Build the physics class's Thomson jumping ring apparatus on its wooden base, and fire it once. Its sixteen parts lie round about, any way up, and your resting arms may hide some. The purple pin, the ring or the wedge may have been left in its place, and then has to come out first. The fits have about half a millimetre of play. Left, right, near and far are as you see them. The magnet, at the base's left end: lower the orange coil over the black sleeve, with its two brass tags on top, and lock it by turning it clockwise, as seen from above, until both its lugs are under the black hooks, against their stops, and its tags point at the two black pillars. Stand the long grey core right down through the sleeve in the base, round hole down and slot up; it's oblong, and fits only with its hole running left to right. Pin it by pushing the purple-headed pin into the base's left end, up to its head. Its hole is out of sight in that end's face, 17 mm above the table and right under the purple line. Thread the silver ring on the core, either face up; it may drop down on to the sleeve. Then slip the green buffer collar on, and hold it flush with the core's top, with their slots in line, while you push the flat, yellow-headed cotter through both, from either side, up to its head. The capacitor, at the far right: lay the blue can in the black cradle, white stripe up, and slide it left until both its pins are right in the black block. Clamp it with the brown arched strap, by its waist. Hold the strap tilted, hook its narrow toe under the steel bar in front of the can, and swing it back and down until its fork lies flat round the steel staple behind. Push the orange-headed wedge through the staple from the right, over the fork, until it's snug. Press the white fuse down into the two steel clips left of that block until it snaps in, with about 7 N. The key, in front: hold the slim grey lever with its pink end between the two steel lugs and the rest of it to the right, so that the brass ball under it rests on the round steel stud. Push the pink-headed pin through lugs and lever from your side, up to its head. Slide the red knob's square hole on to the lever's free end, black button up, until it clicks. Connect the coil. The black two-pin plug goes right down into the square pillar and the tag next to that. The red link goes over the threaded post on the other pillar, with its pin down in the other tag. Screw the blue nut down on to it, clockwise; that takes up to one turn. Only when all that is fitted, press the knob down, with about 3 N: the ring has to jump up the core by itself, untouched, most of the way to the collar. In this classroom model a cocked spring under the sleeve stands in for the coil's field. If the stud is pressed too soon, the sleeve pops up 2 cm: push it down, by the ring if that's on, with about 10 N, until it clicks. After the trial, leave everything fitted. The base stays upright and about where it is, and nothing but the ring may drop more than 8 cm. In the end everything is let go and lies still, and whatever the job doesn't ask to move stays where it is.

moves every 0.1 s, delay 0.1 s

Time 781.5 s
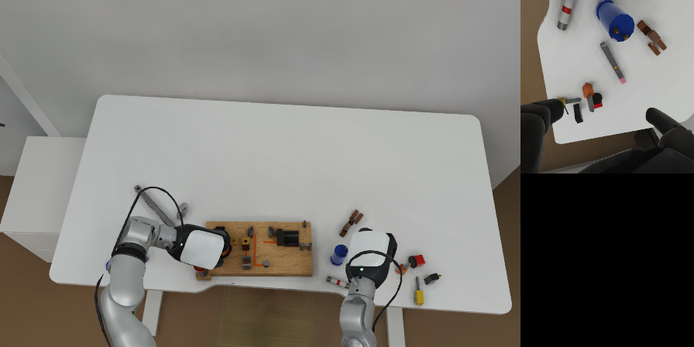C563 R558755328542586528491473596084e553737247 L461775338522593530588494453015e432711297

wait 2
L500502499498502500491
L500503497497505500491
L497502499498499498491
L500500500500500500491
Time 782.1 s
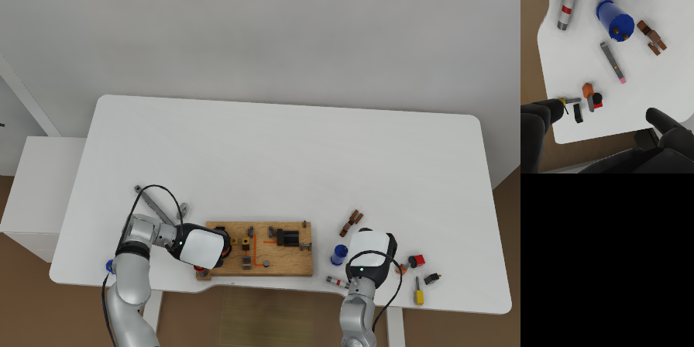C563 R558755328542586528491473596084e553737247 L461775338525593528587492451015e433712298

L500500500
L497500500
L498500500
hold
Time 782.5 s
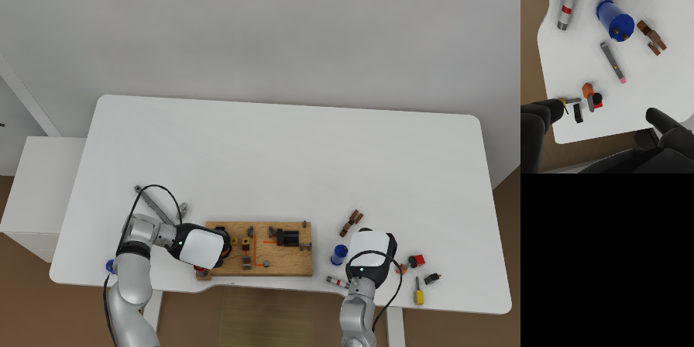C563 R558755328542586528491473596084e553737247 L461775338524593528587492451015e434712298

hold
L498502499
L497505498499500501491
L496507496498499502491
L493508495498499503491
L495509495498500503491
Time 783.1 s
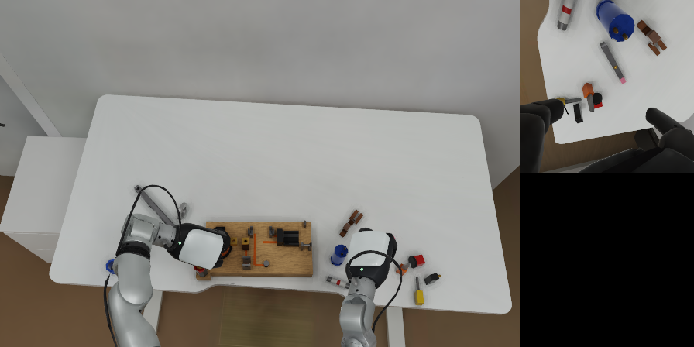C563 R558755328542586528491473596084e553737247 L461775338525593528586492450015e434713298

L495509496498499503491
L494510496497498503491
L495511495497499503491
L493511496497498503491
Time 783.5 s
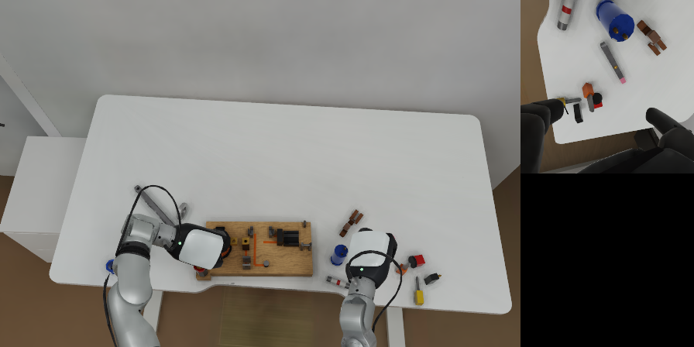C563 R558755328542586528491473596084e553737247 L461775338525593528587491451015e434713298

L500500500500500500491
hold
L501502499
hold
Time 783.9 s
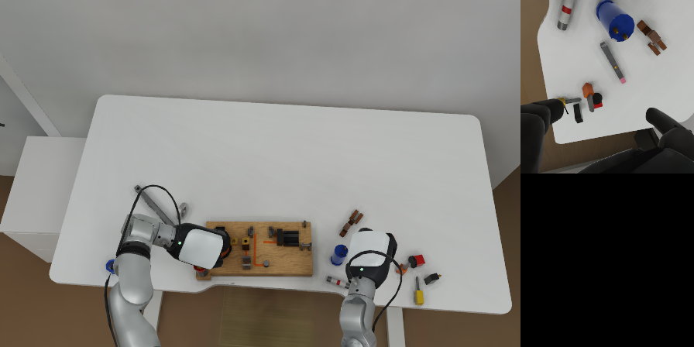C563 R558755328542586528491473596084e553737247 L461775338525593528587491451015e434713298

hold
L500500499
L500499499
L501498500502499500491
L500497501504498499491
L500499501503495499491
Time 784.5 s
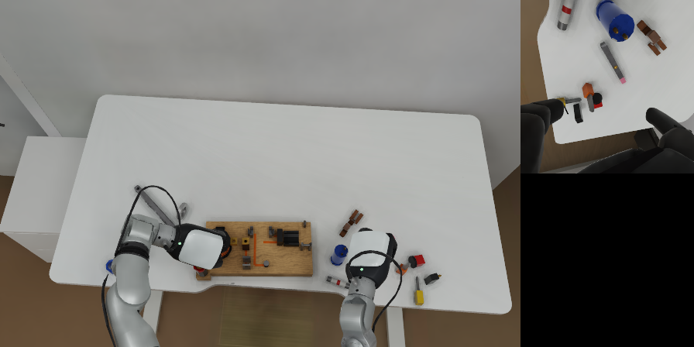C563 R558755328542586528491473596084e553737247 L461775338525592531587493451015e431712297

L499501502502492499491
L499502502500493499491
L500504501500496500491
L498504501
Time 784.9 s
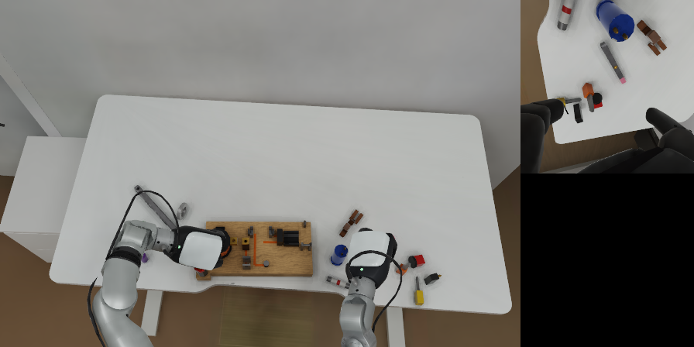C563 R558755328542586528491473596084e553737247 L461775338524591533589492456015e428710295

L499505500
L499506499
L498507498499498501491
L498507498
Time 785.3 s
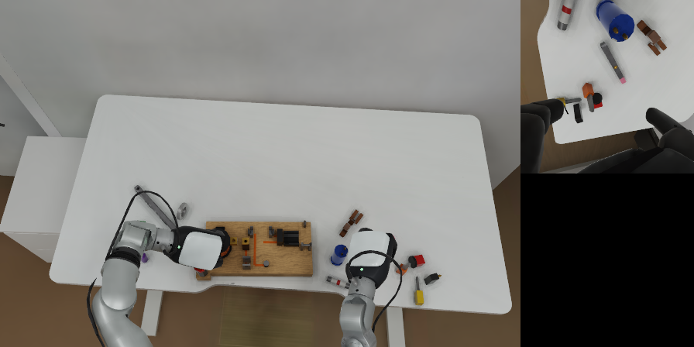C563 R558755328542586528491473596084e553737247 L461775338525591534589492456015e427710295

L497508497498498502491
L500500500500500500491
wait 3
L498504499499500501491
L497506497
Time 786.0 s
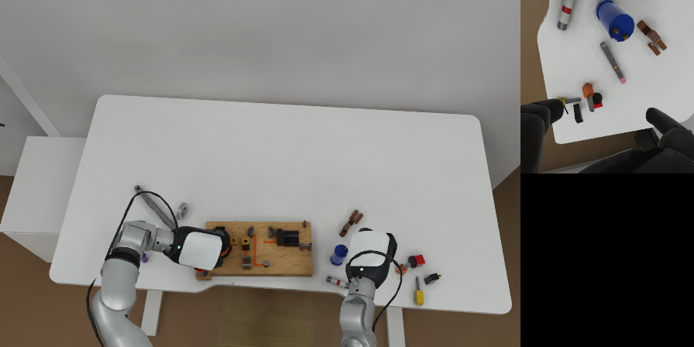C563 R558755328542586528491473596084e553737247 L461775338525591533589492456015e427710295

L496506497499499502491
L496508496498499503491
L494510495497499503491
L494510495497499503491
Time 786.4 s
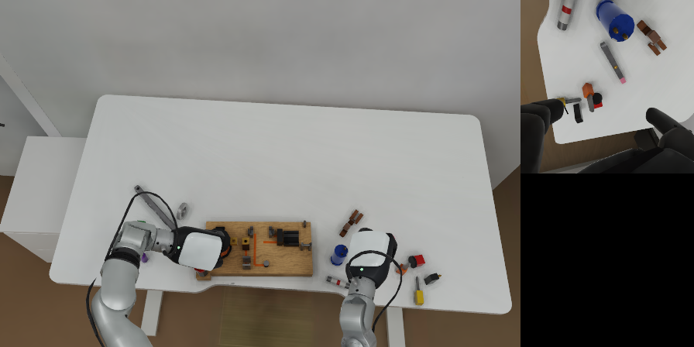C563 R558755328542586528491473596084e553737247 L461775338525591534589492455015e427711295

L494510495497499503491
L494511495497499504491
L494511495498499504491
L494511495498499503491
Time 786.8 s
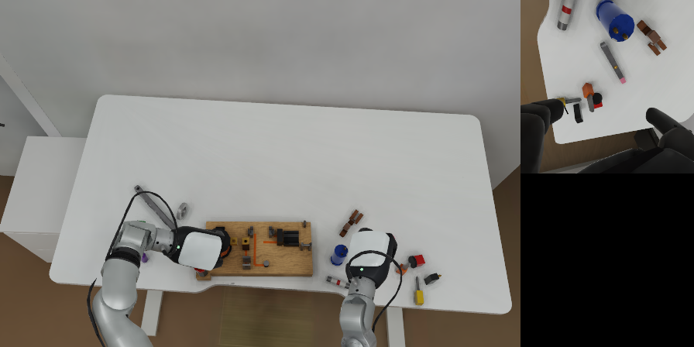C563 R558755328542586528491473596084e553737247 L461775338525591534589492455015e427711295

L500500500500500500491
hold
L499502499
hold
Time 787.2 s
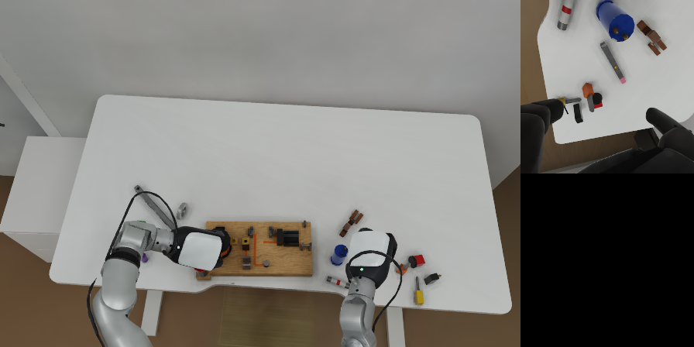C563 R558755328542586528491473596084e553737247 L461775338525591534589492455018e427711295

L499502499500500501540
L499502499500500500540
L500501499500500500526
L501499500500500500509
L500498501500500500505
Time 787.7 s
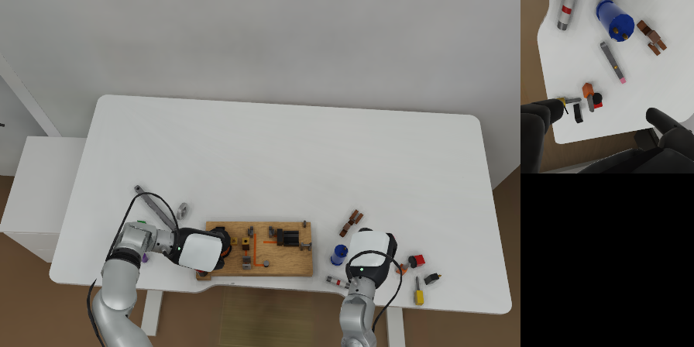C563 R558755328542586528491473596084e553737247 L460776338524591533589493455044e427711295

L500497501
L500497502
L500498501
L500498501
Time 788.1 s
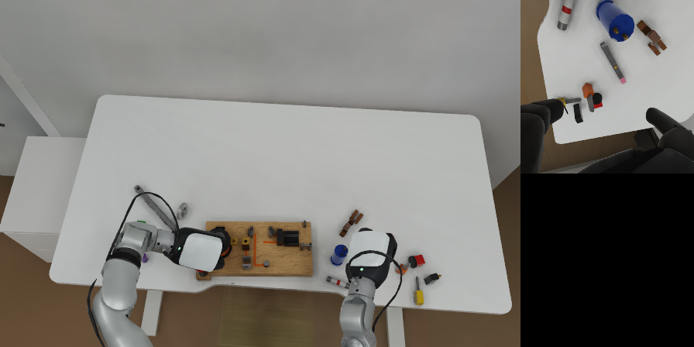C563 R558755328542586528491473596084e553737247 L460776338524591533589493455044e427711295

hold
hold
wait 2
L500493500
L499486501
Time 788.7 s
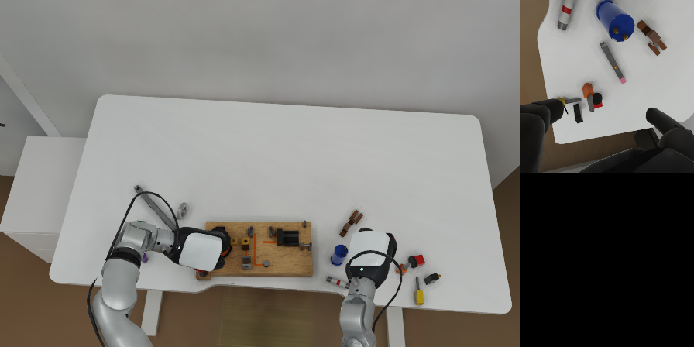C563 R558755328542586528491473596085e553737247 L460775338524591533589493455044e427710295

L497478502500496499500
L494474502500493498500
L490476503500486496500
L489481505500482495500
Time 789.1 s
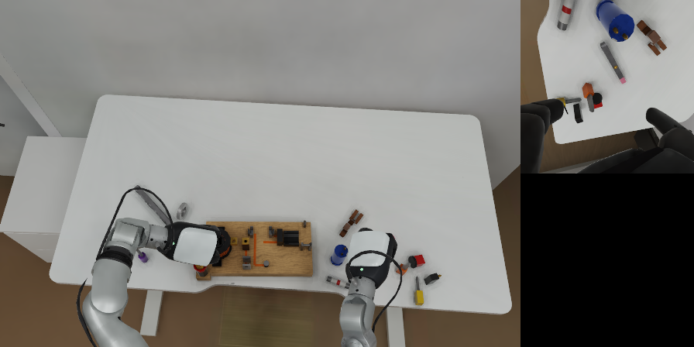C563 R558755328542586528491473596085e553737247 L455766340520591537594493466044e422705291

L488486505500480495500
L489488506501480495500
L489489506501480495500
L488490506501480495500
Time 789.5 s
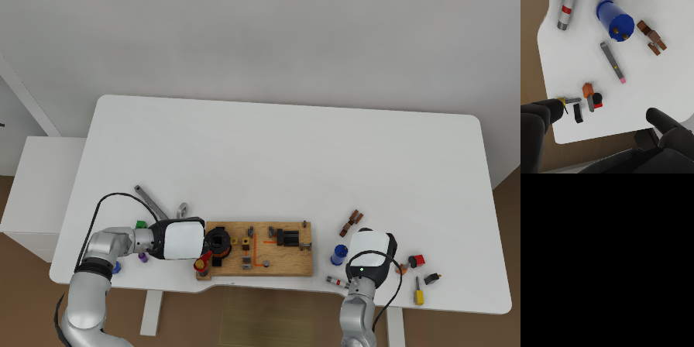C563 R558755328542586528491473596085e553737247 L448763342513590542599491489044e416703285

L487493506500479495500
L486494506500479495500
L487494506501479495500
L486494506501479496500
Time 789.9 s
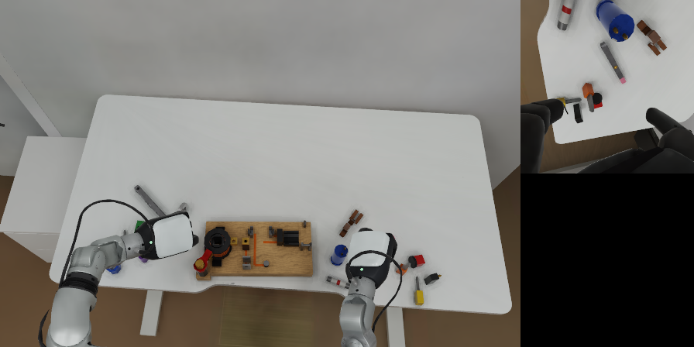C563 R558755328542586528491473596085e553737247 L441762343503590544598489515044e412702279

L486496506500479496500
L485496507499479496500
L484497506499478496500
L483498506499478497500
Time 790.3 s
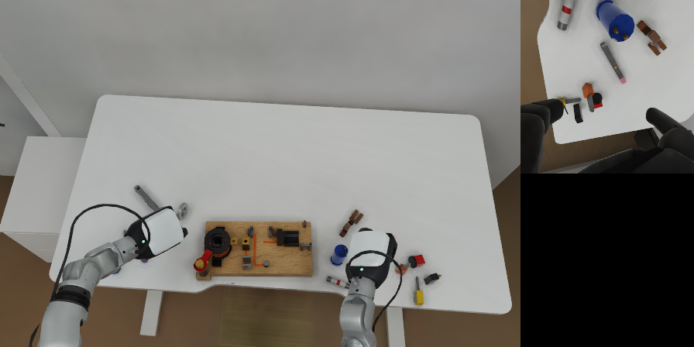C563 R558755328542586528491473596085e553737247 L433761344493590542591488540044e409702273

L483499505499478497500
L482500505499478497500
L482501504498478497500
L482502503498478497500
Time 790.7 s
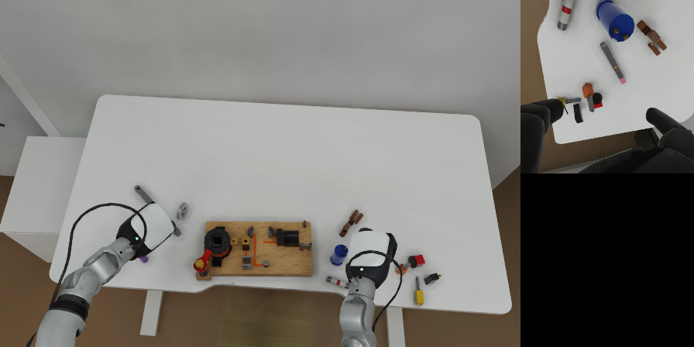C563 R558755328542586528491473596085e553737247 L425762345482592536575489565044e408702270

L481503502497478497500
L480504501497477498500
L480505500497477498500
L480505499498478498500
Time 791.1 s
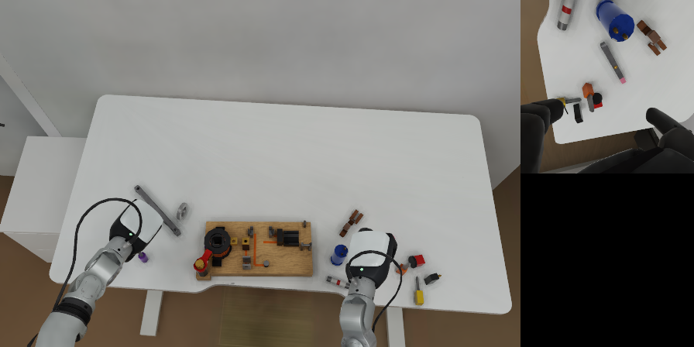C563 R558755328542586528491473596085e553737247 L419764345476593526554491583044e408703269

L480506497498478498500
L480507497498478498500
L480509495497477498500e500509502
L480509494497478498500e500510502
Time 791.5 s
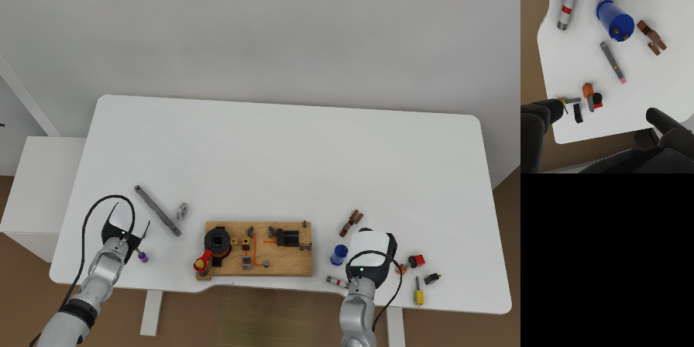C563 R558755328542586528491473596085e553737247 L412768343472595516533494594044e408704270

L480506495499478498500
L481502497501478499500
L481508493500478499500
L480511490500478499500
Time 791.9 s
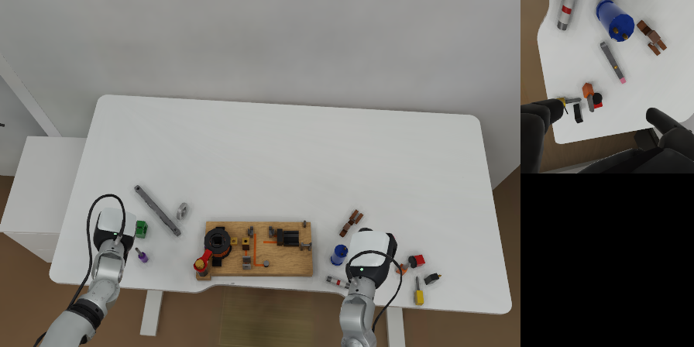C563 R558755328542586528491473596085e553737247 L406771340472596505507497600044e408707271

L480513488500478499500
L482514489500480499500
L486510492500486499500
L489509495501490500500
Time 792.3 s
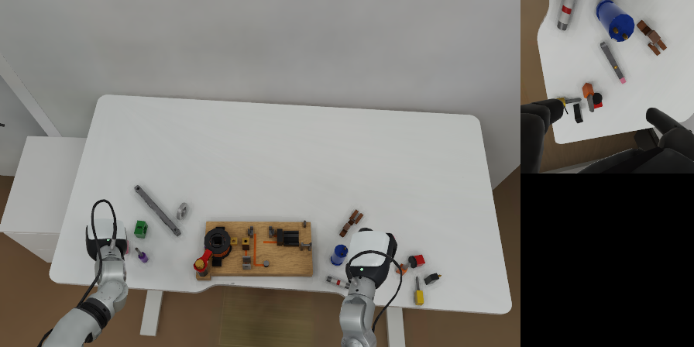C563 R558755328542586528491473596085e553737247 L402777335475597496484499599044e409709273

L490509497501493501500
L491509498501495502500
L492507499501496502500
L493504500502497502500
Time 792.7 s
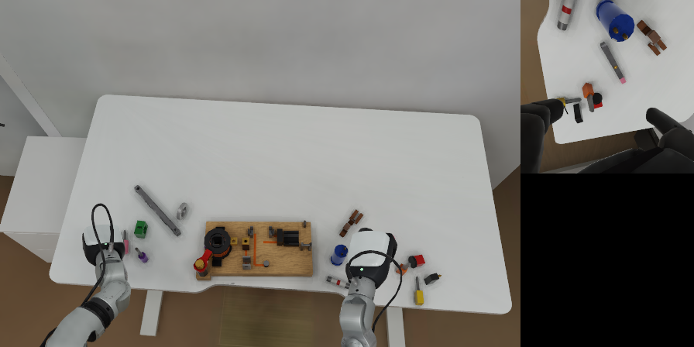C563 R558755328542586528491473596085e553737247 L400781334475597494476500597044e409711274

L494504501
L494505501
L495507501
L495506501
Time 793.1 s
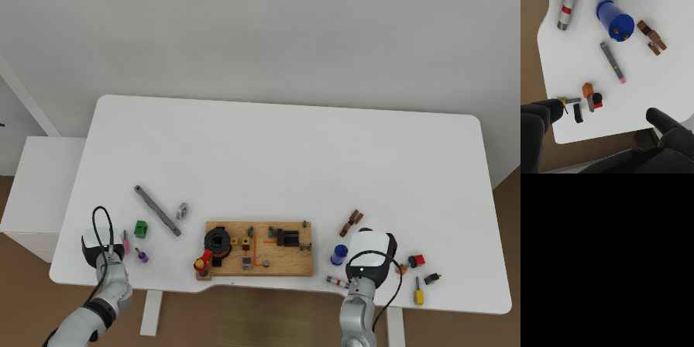C563 R558755328542586528491473596085e553737247 L399783333475597495475499597044e409713274

L496503502
L497500502
L498500501
L498500501
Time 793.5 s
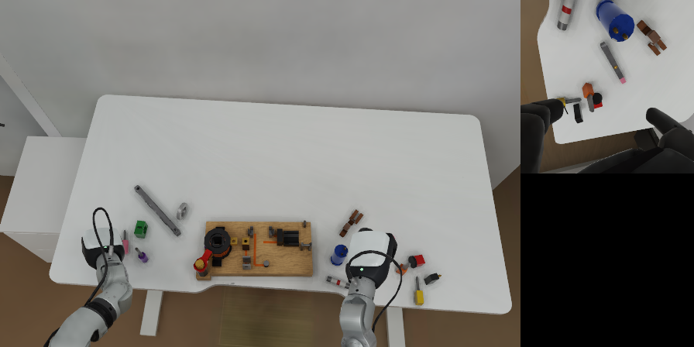C563 R558755328542586528491473596085e553737247 L399784334475597495475499597044e410713274

L498499501
L498499501
L498498502
L498499501
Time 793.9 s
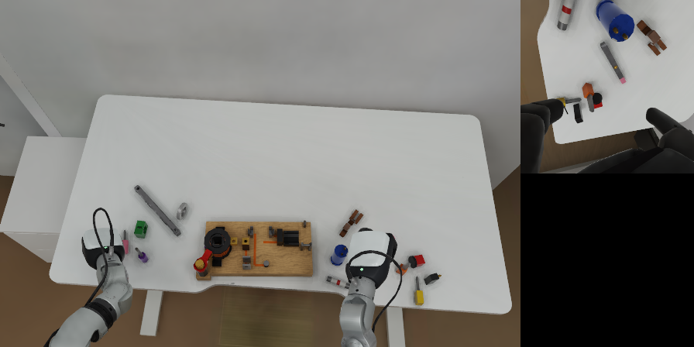C563 R558755328542586528491473596085e553737247 L398784334474597495475498597045e410713274

hold
hold
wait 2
L497511501
L494521501
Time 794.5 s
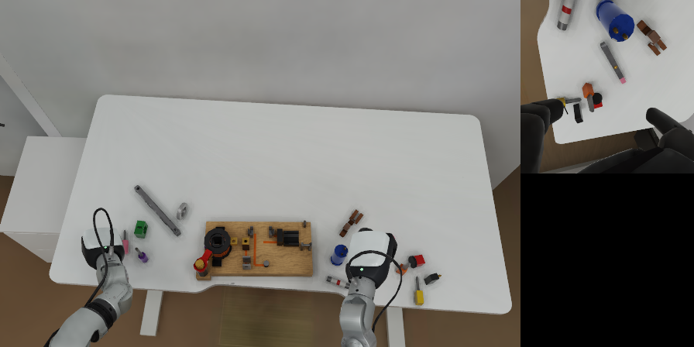C563 R558755328542586528491473596085e553737247 L398786334473596496476497597045e410715275

L495517500
L495512499
L497512499
L497511498499500499495
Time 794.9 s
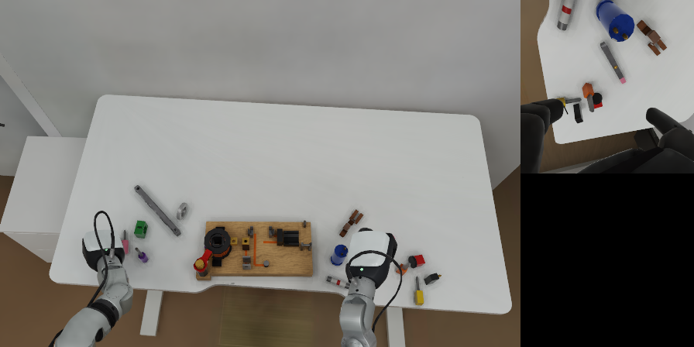C563 R558755328542586528491473596085e553737247 L396791334473596496476497597045e411717275

L498508498499500499495
L499505498
L500504498
L500503497499499499460
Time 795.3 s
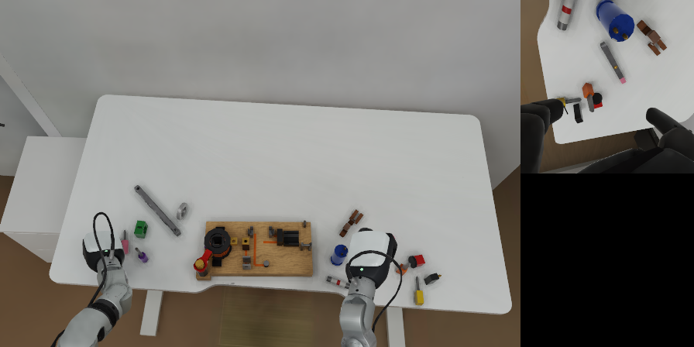C563 R558755328542586528491473596085e553737247 L396791335473596496477497597045e411718276

L501503497499499499460
L501502497499499499475
L501502497499499499475
L501502497499499499475
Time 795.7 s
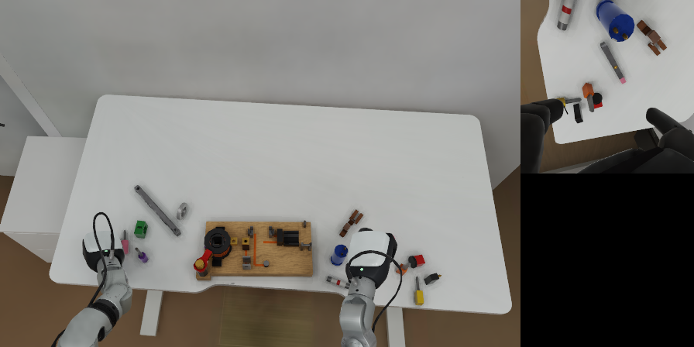C563 R558755328542586528491473596085e553737247 L396792335473596497476497597031e411718276

L501502497
L501502498
L501499498
L500496498
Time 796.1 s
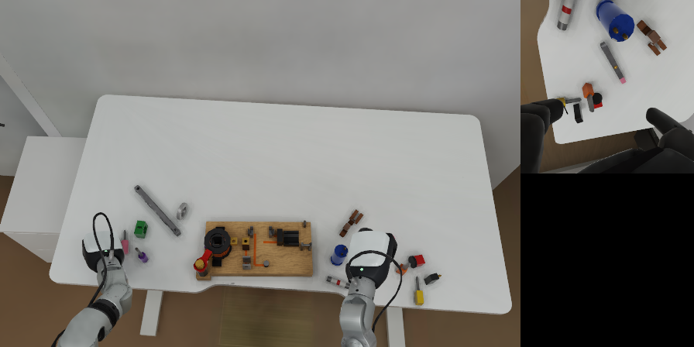C563 R558755328542586528491473596085e553737247 L396792334474596495475498597031e411718275

L501491499
L500486501
L499482503
L499481504
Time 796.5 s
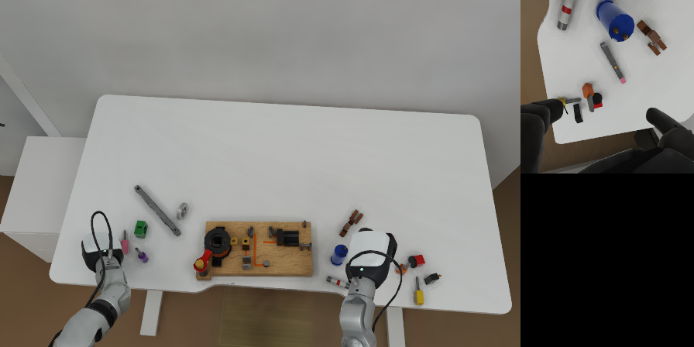C563 R558755328542586528491473596085e553737247 L396789333475597494475500597031e410716275

L499486504
L498491505502501502490
L497495505502501502490
L497495505502501502490
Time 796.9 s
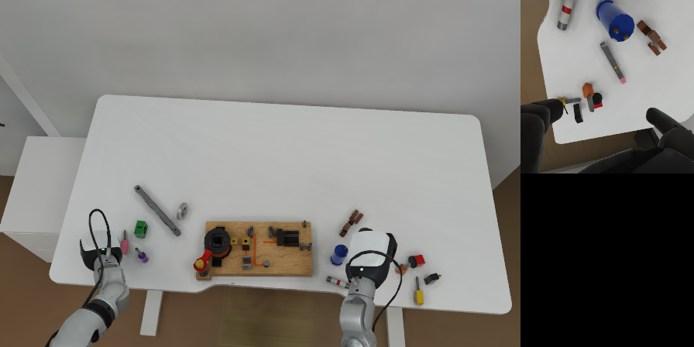C563 R558755328542586528491473596085e553737247 L397787333476597493475500597031e410714274

L497494505502501502490
L497495505502501502490
L497496504
L498497503
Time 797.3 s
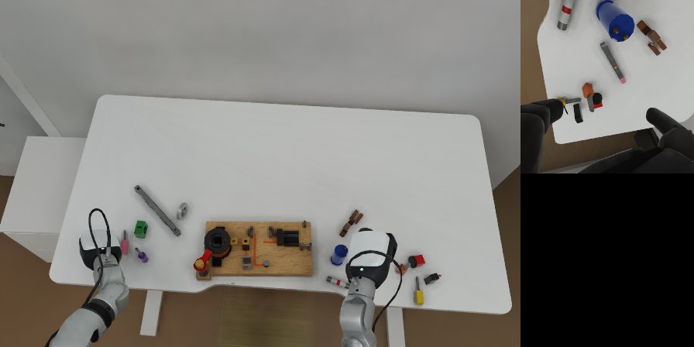C563 R558755328542586528491473596085e553737247 L396786334474596494476499597031e410714274

L499498502
L500499502
L500499501
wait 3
L509496489500504500490
L518491477500509500490
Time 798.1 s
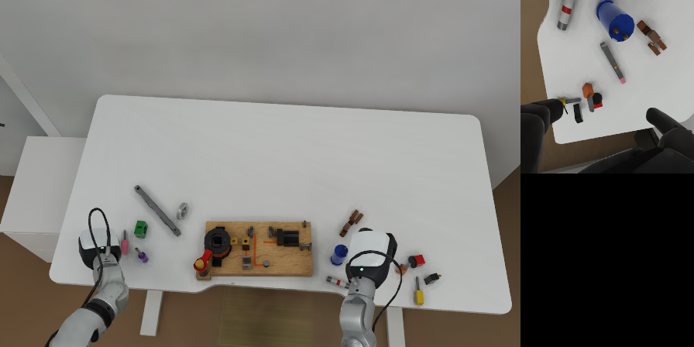C563 R558755328542586528491473596085e553737247 L396784333474596496476498597031e409713272

L525490471500512500490
L533492473500515499490
L537490477500517498490
L534490481499516499490
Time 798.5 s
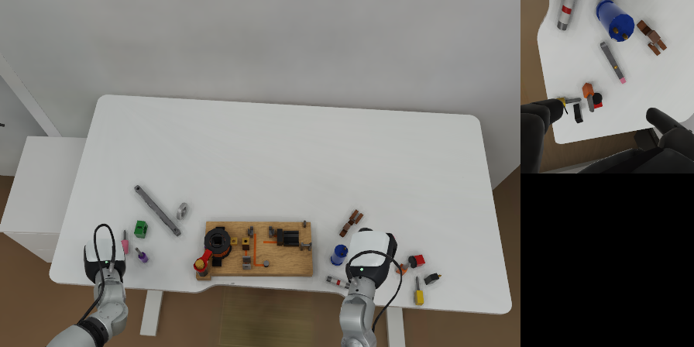C563 R558755328542586528491473596085e553737247 L405778324473596502494496600031e406707264

L537490484499516499490
L540489485499518499490
L533490488499515499490
L534490490499516499490
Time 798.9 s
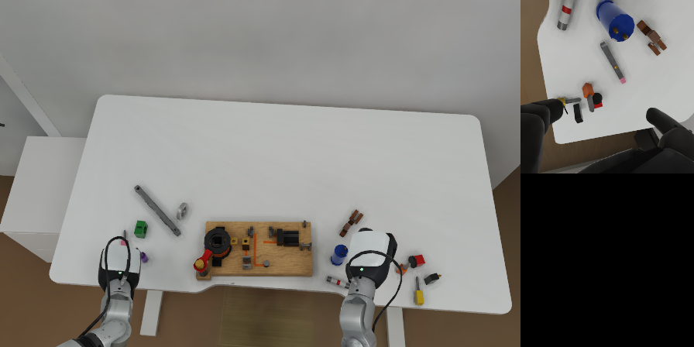C563 R558755328542586528491473596085e553737247 L414774320474596507510495599031e406703260

L538489491498518499490
L533490492498515499490
L535490494499516499490
L538487497499517499490
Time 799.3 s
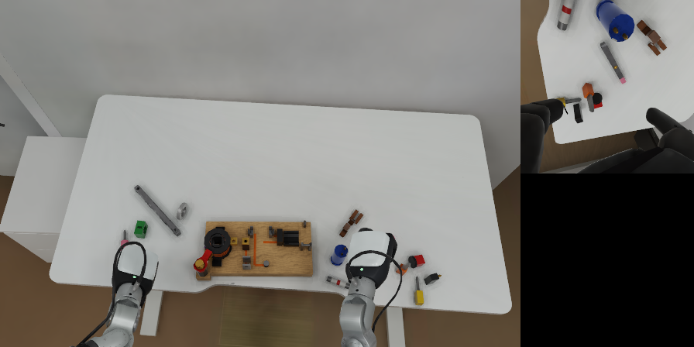C563 R558755328542586528491473596085e553737247 L424770318476596511527496596031e406701257

L532488498500515499490
L533488500499516499490
L536488501499517499490
L533490502499515499490
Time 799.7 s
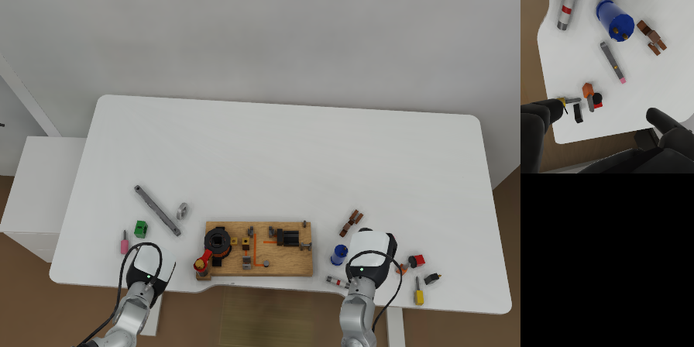C563 R558755328542586528491473596085e553737247 L435765319479596516544495589031e406701258

L533490505498515499490
L534489508498516500490
L531490508498514499490
L525493510498511499490
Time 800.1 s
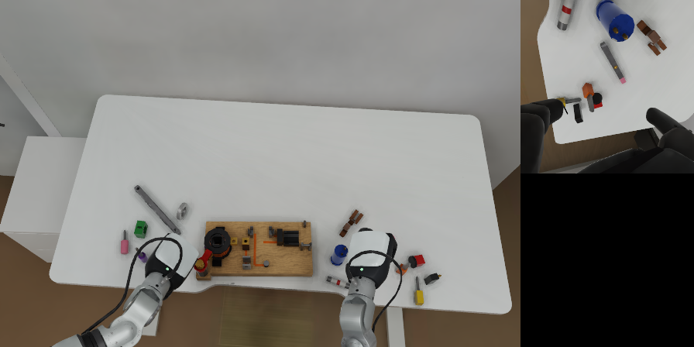C563 R558755328542586528491473596085e553737247 L447759324483596521562494578031e407702264

L521495512498509499490
L519495513498508499490
L515496510498507499490e503509515
L510498505498504499490e502508509
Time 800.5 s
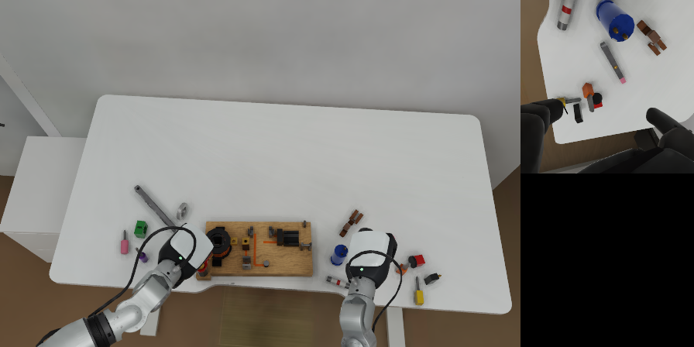C563 R558755328542586528491473596085e553737247 L453758328485597521569495572031e408704270

L507501505
L505503506500502500490
L505507505
L504507503
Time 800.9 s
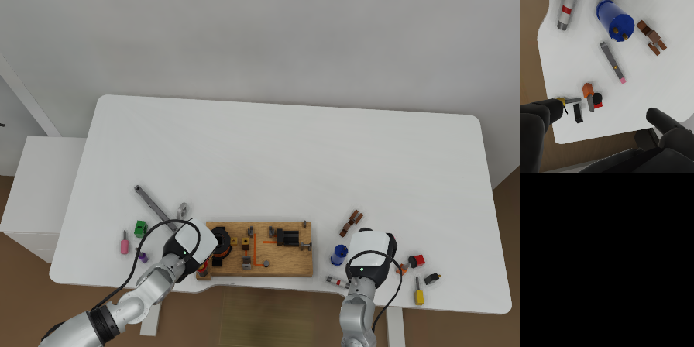C563 R558755328542586528491473596085e553737247 L454759331485596522570495571031e408706272

L504508499
L503509498
L503510498
L503509498
